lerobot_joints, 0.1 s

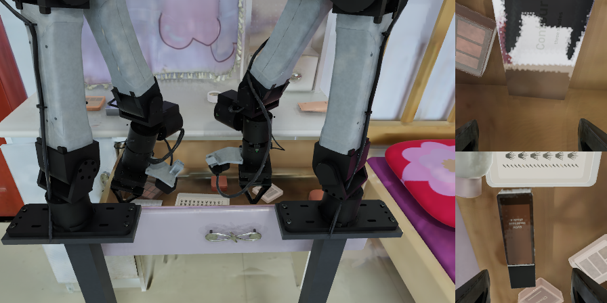R joints 42 94 30 -26 1 -44, 150 -99 -59, 1 -1 -100, 100 -7 1, 60. L joints -32 99 25 -20 -20 59, 177 188 -75, 13 33 -93, -99 6 -12, 71. Camera -411 -3 413, 84 -5 -55, -5 -100 3
{"right_j1.pos": 41.9, "right_j2.pos": 93.8, "right_j3.pos": 29.7, "right_j4.pos": -25.6, "right_j5.pos": 1.0, "right_j6.pos": -44.4, "right_grip.pos": 61, "left_j1.pos": -32.2, "left_j2.pos": 99.3, "left_j3.pos": 25.3, "left_j4.pos": -20.0, "left_j5.pos": -20.3, "left_j6.pos": 59.4, "left_grip.pos": 72}

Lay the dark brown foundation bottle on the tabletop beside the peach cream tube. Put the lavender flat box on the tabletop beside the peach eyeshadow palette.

{"right_j1.pos": 42.3, "right_j2.pos": 93.5, "right_j3.pos": 29.0, "right_j4.pos": -26.6, "right_j5.pos": 0.4, "right_j6.pos": -44.8, "right_grip.pos": 62, "left_j1.pos": -32.4, "left_j2.pos": 99.3, "left_j3.pos": 25.3, "left_j4.pos": -20.4, "left_j5.pos": -21.0, "left_j6.pos": 59.4, "left_grip.pos": 73}
